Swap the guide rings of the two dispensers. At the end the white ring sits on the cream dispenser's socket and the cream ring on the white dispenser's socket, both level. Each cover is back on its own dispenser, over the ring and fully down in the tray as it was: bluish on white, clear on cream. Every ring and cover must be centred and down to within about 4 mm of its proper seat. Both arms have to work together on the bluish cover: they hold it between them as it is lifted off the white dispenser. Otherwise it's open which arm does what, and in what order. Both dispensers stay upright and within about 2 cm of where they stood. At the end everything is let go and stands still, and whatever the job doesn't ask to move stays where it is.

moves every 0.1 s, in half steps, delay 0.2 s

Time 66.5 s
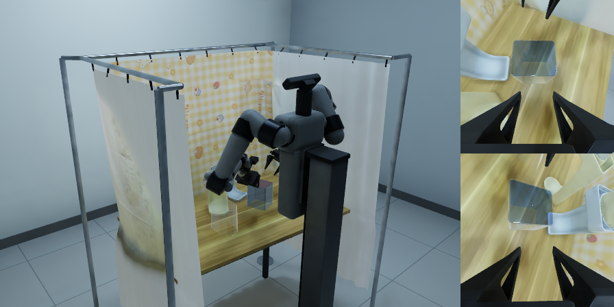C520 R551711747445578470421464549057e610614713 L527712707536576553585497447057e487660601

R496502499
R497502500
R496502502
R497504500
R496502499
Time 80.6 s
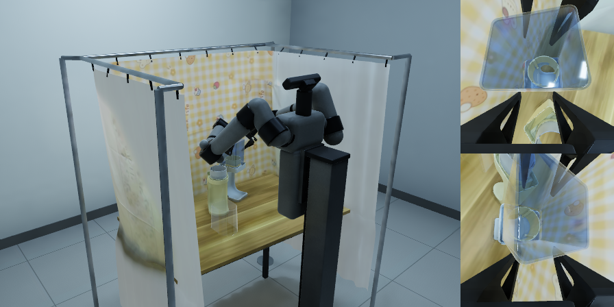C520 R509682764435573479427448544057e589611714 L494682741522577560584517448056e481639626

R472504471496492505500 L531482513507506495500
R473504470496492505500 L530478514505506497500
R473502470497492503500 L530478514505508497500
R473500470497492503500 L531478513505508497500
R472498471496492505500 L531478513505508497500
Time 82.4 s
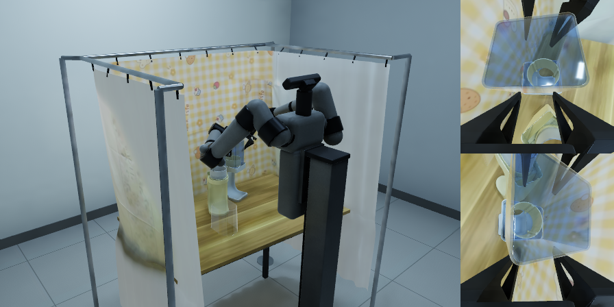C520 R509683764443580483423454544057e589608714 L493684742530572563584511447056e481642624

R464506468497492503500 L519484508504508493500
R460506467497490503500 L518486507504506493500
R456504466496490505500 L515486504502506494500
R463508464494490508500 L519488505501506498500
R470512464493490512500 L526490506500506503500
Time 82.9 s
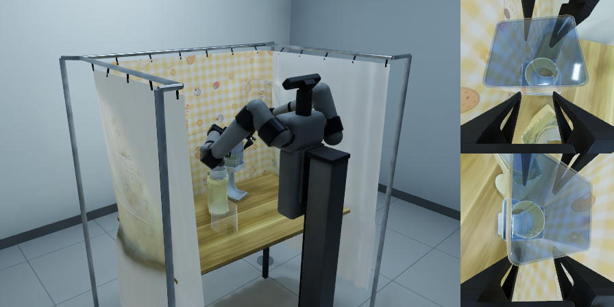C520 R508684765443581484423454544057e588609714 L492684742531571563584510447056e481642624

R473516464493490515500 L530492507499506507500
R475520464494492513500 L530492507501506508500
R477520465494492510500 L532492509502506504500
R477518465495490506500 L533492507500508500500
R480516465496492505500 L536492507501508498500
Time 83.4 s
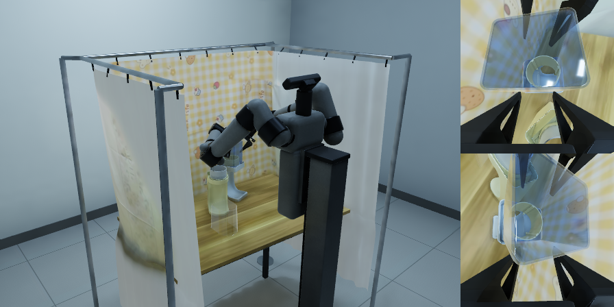C520 R507684765437575482426449545057e587612714 L491685742526574562583515447056e481641625

R481514463496492502500 L537492505501506496500
R481512463496492502500 L537490505501506496500
R480514465496490502500 L536490507502506494500
R480514465496490502500 L536490507502508494500
R477512465496492502500 L536490507502508494500
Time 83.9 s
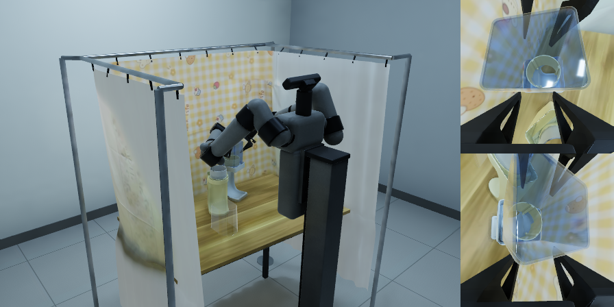C520 R507685765435574482428447545057e588613714 L492685742524575562583517447056e481640626

R479512466497492500500 L536490507502508494500
R479512466497492500500 L536490507502508494500
R479512466494492500500 L536490507502508494500
R477512465494490500500 L536490507502508494500
R483510465497492503500 L537486505504508498500
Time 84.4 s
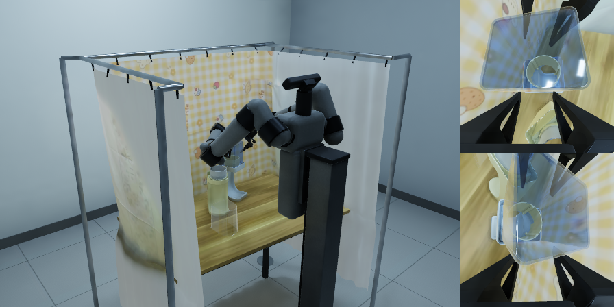C520 R507685765435574482428447545057e588613714 L492685742524575562583517447056e481641626

R484508463499492507500 L540484505504508501500
R487510463498492506500 L541484503503508500500
R484508463496492505500 L540484505503508497500
R485510462496492502500 L541486503504508495500
R485510462496492502500 L543488502504508495500
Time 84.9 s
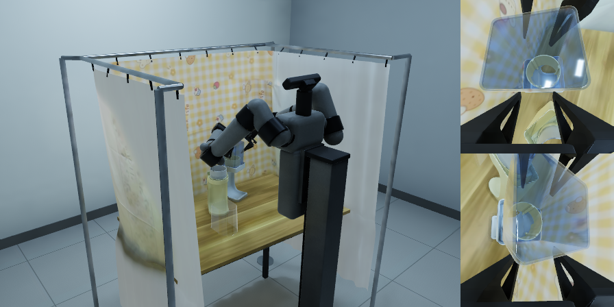C520 R508685764434573483429445544057e589612714 L493685741523576561583518447056e481641625

R484510463496490499500 L541488503502508494500
R483512465494490498500 L540488505502508491500
R480514465493492496500 L537490505499508489500
R479516466491492495500 L536492507499508486500
R477518468494490495500 L535494508499508486500
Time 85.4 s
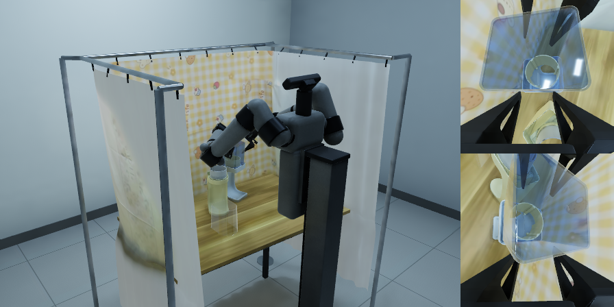C520 R509685763434573482429446545057e591612714 L494685741522576561583519447056e481641625

R476520467494490495500 L535494508499508489500
R477518465494492498500 L536494507501508490500
R477518465494492500500 L536492507501508490500
R477518465494490500500 L537494505501508490500
R477518465494490500500 L537492505501508490500
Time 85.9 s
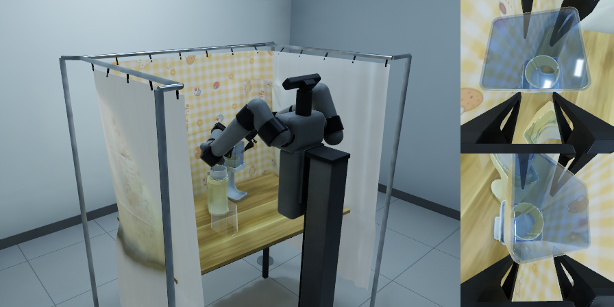C520 R508685764435574481428449546057e589612714 L493685742524576561583516447056e481640626

R478518464496492499500 L537494505501508490500
R480518462496492499500 L539494504499508492500
R480516462496492499500 L539492504499508492500
R480516462496490499500 L539494504501508493500
R481518463496490499500 L537494502501508493500
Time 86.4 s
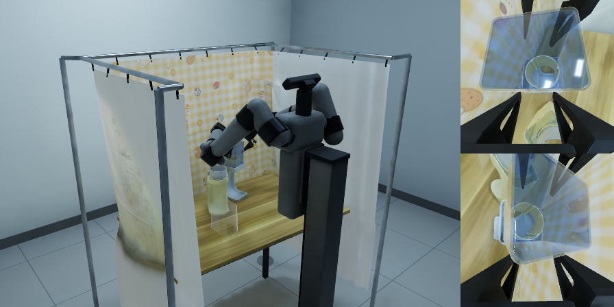C520 R508685764436574481428449546057e588612714 L493685742525576561583516447056e481640626

R480516462494490500500 L539494504501508493500
R480510462495492503500 L539490504502508494500
R484506460496492505500 L540484502503508497500
R485508459496492505500 L541484501503508497500
R484508460497492503500 L541484501501508496500
R482508462496492502500 L540486502502508494500
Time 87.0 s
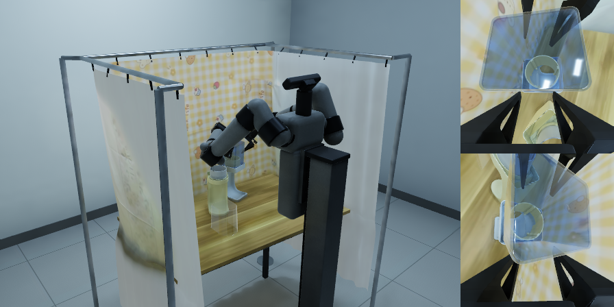C520 R509685764435574481428448546057e590612714 L494685741524576560583516446056e481640626

R482508462496490502500 L541486501502508494500
R482510462494490500500 L540488502502508491500
R481512463494490498500 L539490504501508490500
R481514463493492496500 L537492505500508487500
R480516465493492496500 L536492507500508487500
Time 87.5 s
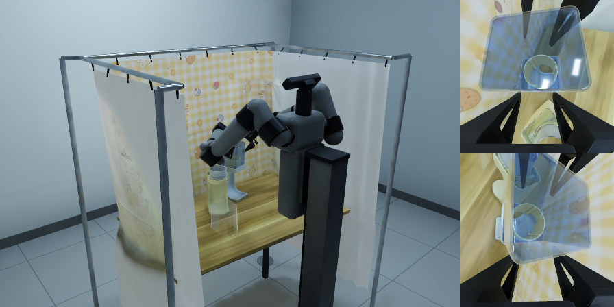C520 R510686763435574481428448546057e591611714 L494685740524577560583516446056e481640625

R477514468494492498500 L534490510500508487500
R477514468493490496500 L534490510500506487500
R474512468493490499500 L532488509501506490500
R474512468494492500500 L532488509502508491500
R477514465496492502500 L533488507502508491500
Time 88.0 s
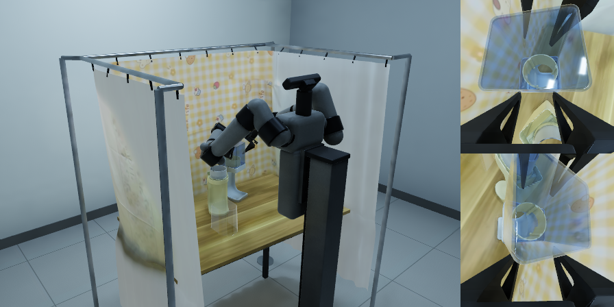C520 R510686763437575480426452547057e590612714 L494686741527577558583512446056e481640626

R477514465496492502500 L533488507501508493500
R477512465496492502500 L533488507501506493500
R477512465494492500500 L535488505501506493500
R477514465496490499500 L535488505501506493500
R477514465496492502500 L533488507504508493500
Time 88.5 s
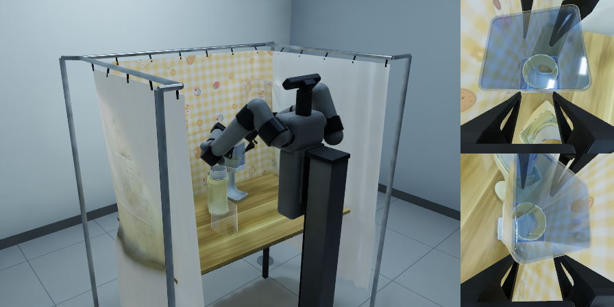C520 R510686763437575480426452548057e589612714 L494686741527577558583512446056e481640626

R477512465496492502500 L533488507504508493500
R477512465496492502500 L536488507504508493500
R478514464496490502500 L535488505501506493500
R478512464496492502500 L535488505501506493500
R477512465496492505500 L535488505502508494500
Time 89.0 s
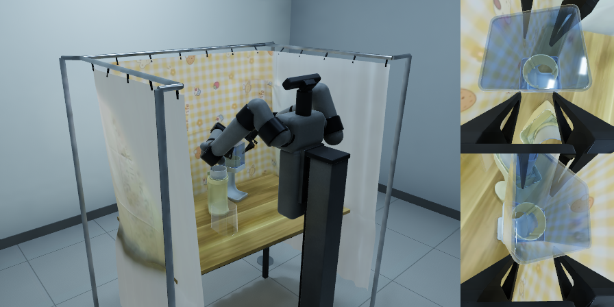C520 R510686763438575480426452548057e589612714 L494686741527577558583512446056e481640626

R477514465496490505500 L533488507503508497500
R477514465498490506500 L533488507504508498500
R474514465498492506500 L533490507506508500500
R474514465496492505500 L533490507504508498500
R475514464495492503500 L533490507503508497500
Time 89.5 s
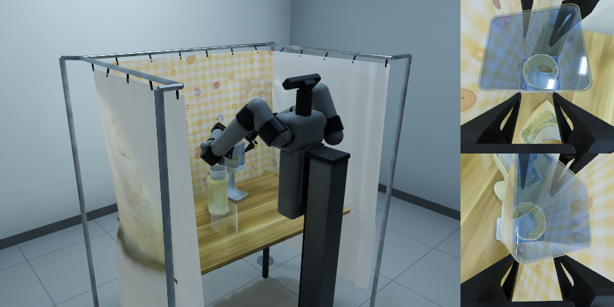C520 R510686763436574480427450547057e589613714 L494686741526577558583513446056e481640626

R475514464495492503500 L533490507504508495500
R477514465496492502500 L535490505504508495500
R477514465496492502500 L533488507504506495500
R475514464496492502500 L533488507502506494500
R477514465496492502500 L535490505502508494500
R477514465496492502500 L535490505502508494500
R475514464496492502500 L533488507502508494500
R475514464496492502500 L533488507502508494500
R487512478496492502500 L525488492502508494500
R495510493496492502500 L516486477502506494500
R505510507496492502500 L507484467502506494500
R515508520 L491490464
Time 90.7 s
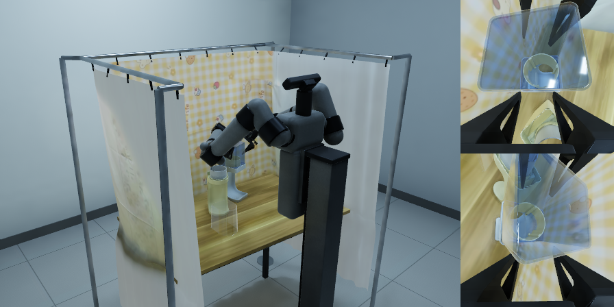C520 R509687763435573479427449546056e588614714 L495686740526577559582514445056e481640625

R519502518 L487496466
R518498507 L492496470
R523468506 L499484460
R529440512 L495478444
R545410509500504503500 L481480414
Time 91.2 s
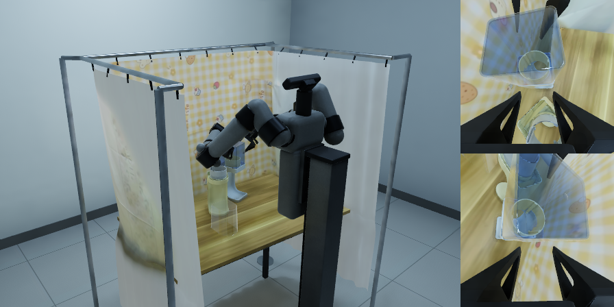C520 R511686765436572474426450545056e586616714 L495683733529575559580514442056e477639617

R552404491496506505500 L475484396
R552432460495508506500 L471494379496502502500
R544458438494510508500 L468500374495506506500
R533494405490510512500 L466508370495512509500e492442376
R522514393487512515500 L466512370497516510500e501424381
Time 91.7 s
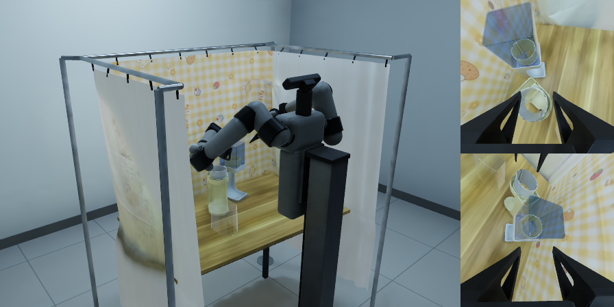C520 R520669757433569472428449547056e602601713 L491677711530575559579515441056e472633596

R511534384486510514495 L467528368494518510494
R503544388486510514495 L468534367493518512494
R495552391486508514494 L465542374493518512494
R492562391486508514500 L464550378494516513500
R487576390485508511500 L462566390495512512500
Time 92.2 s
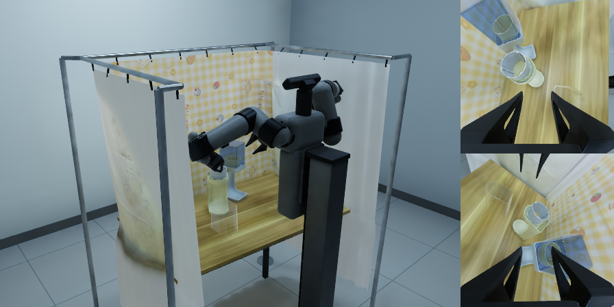C520 R522675728423555469439448559051e615596708 L484681681531578554567522429050e473614571

R482580388487506510500 L458580394494508508500
R469578391489504509500 L464590415495504503500
R465582390491504508500 L470592433
R458586397495502503495 L479582459
R454586402497498500495 L488572477
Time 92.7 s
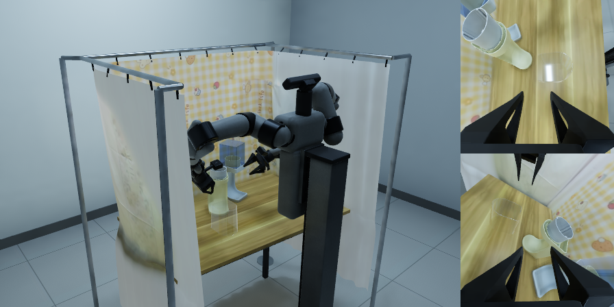C520 R518693702416544469448448568049e612607711 L474698657530582550558526423048e477604565

R454570425e474592497 L495546493
R460560448e488586493 L496526499
R476544469 L497508503
R488536474 L497502503
R492518491
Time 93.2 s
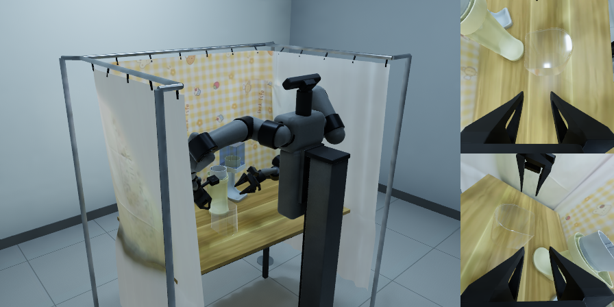C520 R507709684415542468449449569044e604627711 L472711652530582549559524423048e476612564

R497508500e507512498 L497498503
R500504506e510508498
R504506501
R506508500
R504508498
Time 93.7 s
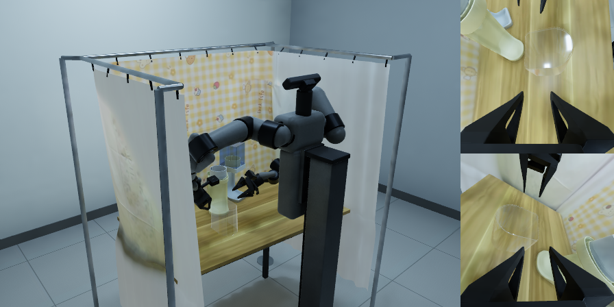C520 R504711681415542468449449569044e603631710 L472712652531582549559524423048e476613565

R503506500
R503506500
R504506498
R504506498
R503506500
R503506500
R503506500
R504506498
R504506498
R503504500
R503504500
R503504500
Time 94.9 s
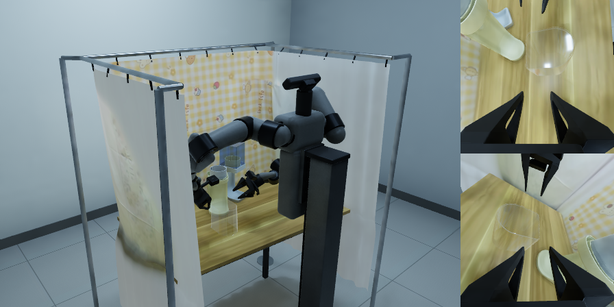C520 R505712681415542468448449569044e603631710 L471711653530582549558525423048e476613565

hold
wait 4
R500508500 L501508498
R501514498 L503514500
R501534496 L506536500
R497546495e504552485 L507550501
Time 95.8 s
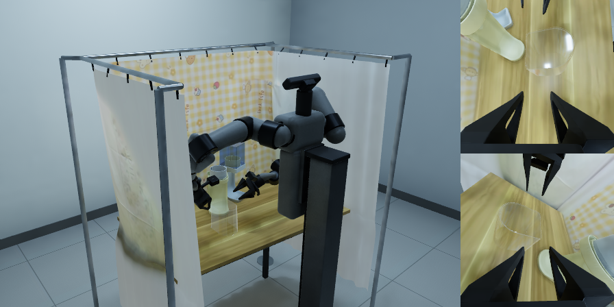C520 R506714681416543468448449569044e603633710 L472712653530582549558525423048e476615565

R492564488e501570477 L515570504
R498582480 L519582508500496497500
R495578472 L528574516
R476552469 L539558522
R465520476e488544477 L535530524
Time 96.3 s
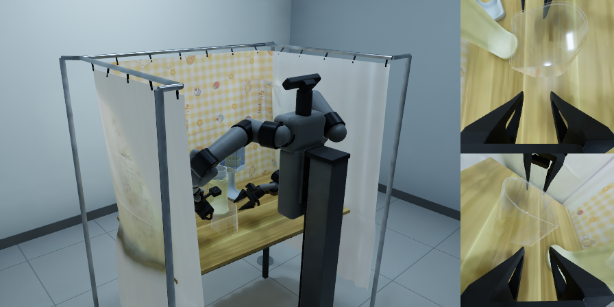C520 R506730680416545469447449568044e602644706 L474727654530582549559525423048e477628565

R469506481e499532483 L529516519e513534497
R484502482 L521508512e509522495
R490502484 L522502511
R491496492 L515500504
R491496495 L510502501
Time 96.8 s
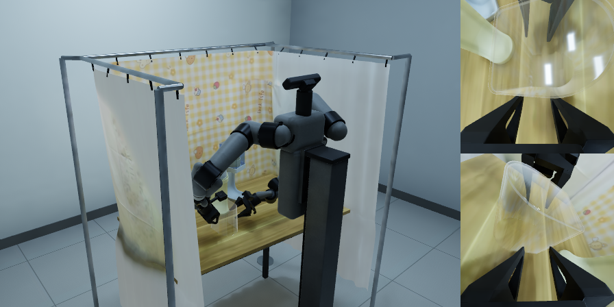C520 R501735676416544469448449569044e600653701 L480733659529581550560525424048e480638566

R493496496 L508502499
R494496495 L508502499
R494496495 L508500499
R494496495 L508500499
R494496495 L508502499
R494496495 L508502499
R493496496 L508500499
R493496496 L508502499
R494496495 L508500499
R494496495 L510500501
R494486495 L513492500
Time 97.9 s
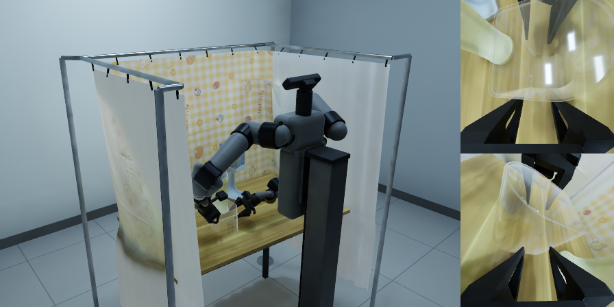C520 R501735676416544469448449569044e599653701 L480733659529582550560526424048e480638566

R492478494 L514482502
R494462492 L515466504
R493448496 L515454507
R488426498e527470517 L515432510
R487412497e533464520 L515418510
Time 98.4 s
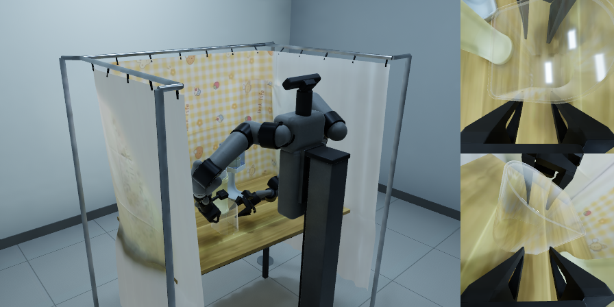C520 R501732675416545469447450568044e601650702 L481730658528583548559524423048e479634565

R490396494 L515398510
R490384494 L517388511
R490376497 L518384513504504495500
R488378498 L517384514504504495500
R488378505496502505500 L515386523504506495500
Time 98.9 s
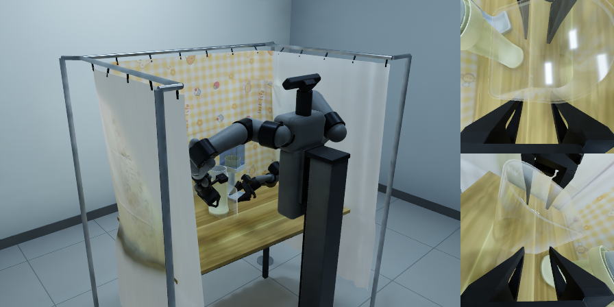C520 R500711675416546470448450569044e608639708 L480709659528583548559524423048e476616564

R489380509496504505500 L516386531504508495500
R489384522499506504500 L516390547504512495500
R488388529499510504500 L514392558504516495500
R486396545499514504500e527450502 L510400576504520495500
R486402554500516506500e527454499 L511408587505522494500
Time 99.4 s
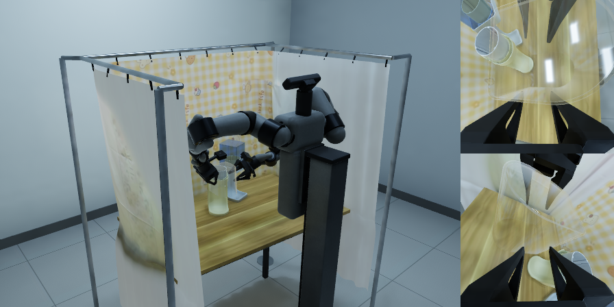C520 R500686680415546474451451572044e614623711 L479684664530584546556524421048e477600566

R488424552499516504500 L512432586506522492500
R488444545499516504500 L515450578505522491500
R487450544499516504500 L514456577505522494500
R488458524499510507500 L518466554505514497500
R485464527499510507500 L517470558505516497500
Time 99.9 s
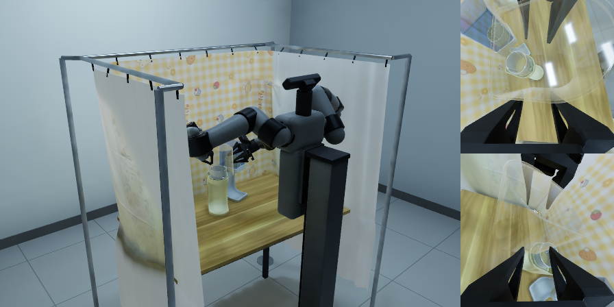C520 R498671694413547487462451579044e618613711 L475669682537583541543523413048e472613573

R485466534499512507500 L514476567502520494500
R481464547500516506500 L513474584505524494500
R486472532500512506500 L522476560507520495500
R485480534500512506500 L522482560505520497500
R484488538499514504500 L520492566503522497500
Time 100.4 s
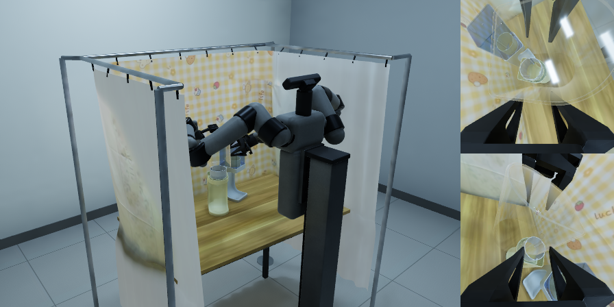C520 R497666705411546498472450582044e619611711 L472665696542583537533523409048e470626588

R481488544500514506500 L521492575504522495500
R483486530499510507500 L522492558504520495500
R485494521499508507500 L525500545503516497500e505490554
R484500516499508504500 L526506537503514497500e504484545
R483496514500506506500 L526502535503512497500
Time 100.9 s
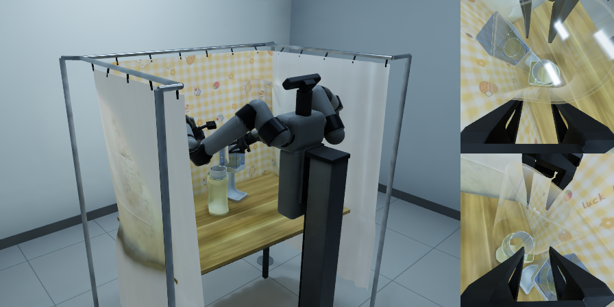C520 R495667715412546508481450585044e617612712 L470665709546583532523524406048e471631604

R484490510499504507500 L523498532504512495500
R485490506499502507500e499524502 L525498526503512497500
R483488504499502507500e499528502 L525498523503510497500e504482527
R485484496499500507500 L526496516503510497500e500476518
R485486493502498507500 L527496515504508495500
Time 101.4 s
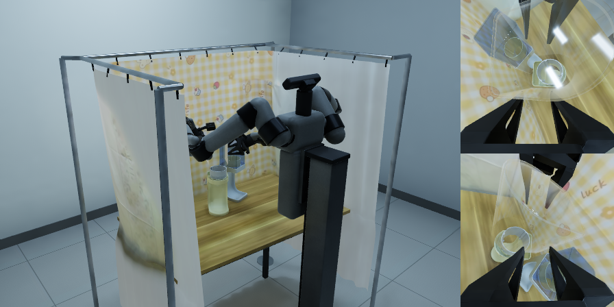C520 R495671720413547513487451586044e616616712 L470668714548583529518523404048e472629612

R484488494502498507500 L525498513504506495500
R485494496499500507500 L527506515504506495500
R485490496499500507500 L528504513504506495500
R487486494500498506500 L528500513504506495500e501488508
R485482493500498506500e500514500 L528496510504506495500e501486508
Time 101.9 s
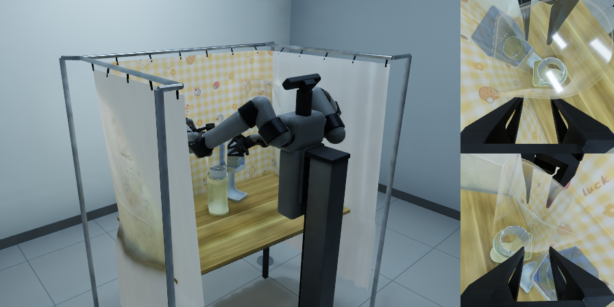C520 R495673720413547514487451586044e616619712 L469670715548583528516523404048e472626614

R484478492501498508500e500514500 L528492507502506494500
R483474489501496508500 L526488509504506495500
R486476488501496508500 L528492507504506495500
R485476490501496508500 L528492507502506494500
R485476490501496508500 L528492507502506494500
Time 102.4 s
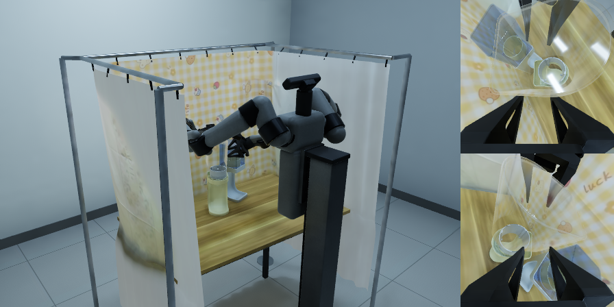C520 R495674721413547515488451586044e616621712 L469670716548583529516524404048e472625614

R486476488499496507500 L528492507504506495500
R486476488499496507500 L528492507504506495500
R486476488499496507500 L528492507504506495500
R486476488499496507500 L528492507504506495500
R485476490499496507500 L528492507504506495500
R488474490503500503500 L528492510505508491500
R489472491506502500500 L529494512509510489500
R488476490507500501500 L528498513507510488500
R486482488505500504500 L529504509506508490500
R488492490503500503500e496520499 L531512510506508490500
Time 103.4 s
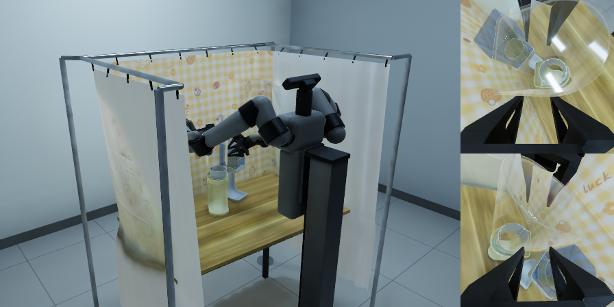C520 R495673721414549517488449585044e616621712 L469670717550581530514526405048e472626615

R488496490503500503500e496528499 L529516512506508490500e506502515
R486504491 L529524512505508491500e507502516
R488512490500498506500 L529526509502506494500
R484512494502498507500 L527522512504506495500
R485518493500498506500 L528530510504506495500
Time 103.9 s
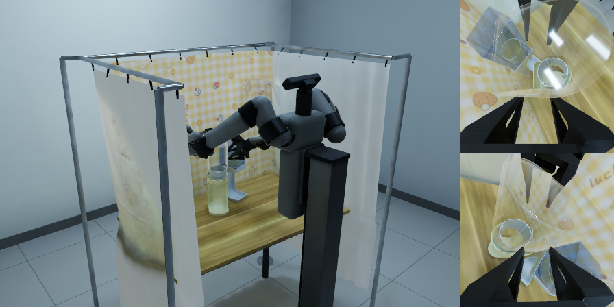C520 R496677721416551520488447584044e616625712 L470676717554579530514527405048e473627617

R485512490499498507500e498536493 L529526509504506495500
R485504490499498507500e501536493 L528516510504506495500
R485490493499498507500 L527506512504506495500
R485486490500496506500 L528504510503506497500
R485482490500496506500 L525500511503506497500
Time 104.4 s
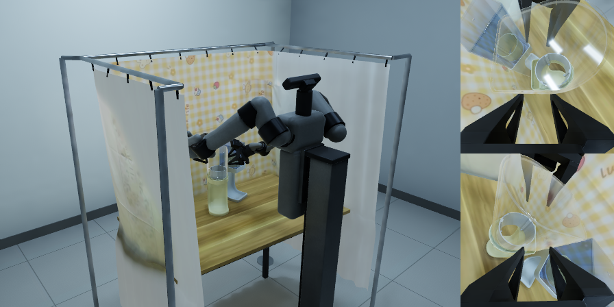C520 R495684721416551521489447584044e616631711 L470682717554578530513528405048e474630618

R485480490500496506500 L525498511504504495500
R485480490499496507500e498510499 L526496509504504495500
R485480490499496507500e498510499 L526494509504506495500e502494507
R485478490499498507500 L526496509503506497500e502494507
R485478490500496506500 L526494509503506497500
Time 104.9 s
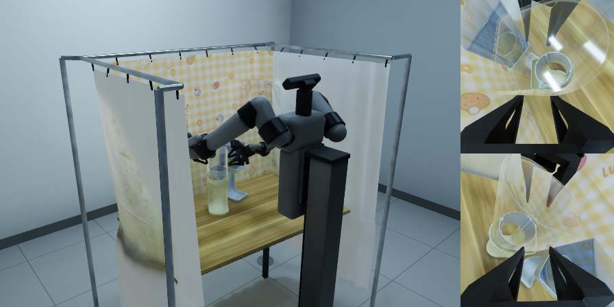C520 R495685721416551520488447584044e616632710 L470683717554578531514528405048e474630619

R484476492500496506500 L527490512504504495500
R484476492502498507500 L525490511504504495500
R485476493498498509500 L527488515500506497500
R487476494494500510500 L528488516496510499500
R487480494493500512500 L528492516496508499500
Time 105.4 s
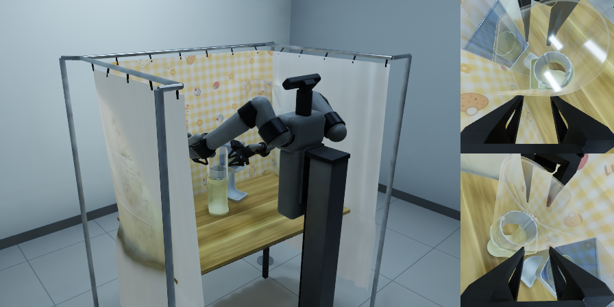C520 R496686721417551520488447584044e616633710 L470684717554578530514527405048e474630619

R485484496495500512500 L530494514499508502500
R485490493497498510500e504526493 L528500513500506500500
R485492493498498509500e503530490 L528506513501506498500
R488488495499498507500 L530504514503506497500
R488482495499498507500 L530500514503506497500e506492518
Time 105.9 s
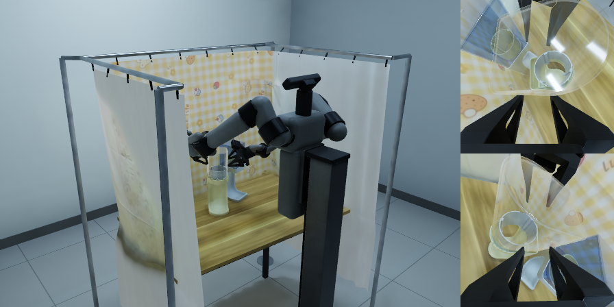C520 R496687721415549519491450586044e617635709 L470684718553581526512524404048e475629621

R491480498499496507500 L531498519503506497500e506490518
R493480502499496507500 L535494521504506495500
R490478502505498504500 L531492519506506492500
R486482498507498501500e497514497 L528496513511506491500
R484482494508498499500e495516496 L527500512512504489500
